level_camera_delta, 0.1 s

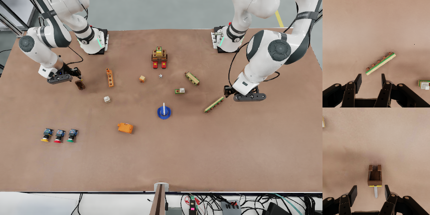R -588 830 500, 0 100 9, -97 2 -26, 62. L 361 725 323, -1 100 0, -100 -1 -2, 46. Camera 928, -2 94 33, 100 2 0

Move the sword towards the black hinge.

R493541501502499504499 L500500500500500500499
